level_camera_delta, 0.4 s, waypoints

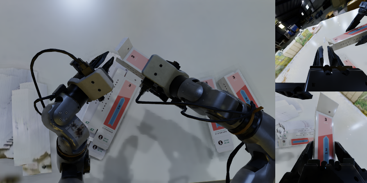R 32 755 240, -52 69 51, 55 -18 81, 51. L -66 699 256, 53 25 81, 63 52 -57, 12. Camera 916, 0 97 25, 100 0 0

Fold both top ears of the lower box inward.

R521516496512474501487 L488512477481519489509
